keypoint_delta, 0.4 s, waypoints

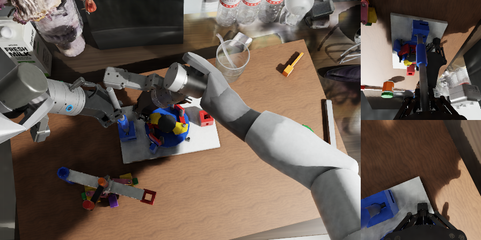R -116 957 353, -50 86 8, 16 0 99, 0. L -132 787 291, 47 86 20, -41 0 91, 14. Camera 1042, 0 95 32, 100 0 0

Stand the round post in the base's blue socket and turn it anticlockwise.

L500513500506500487494500513
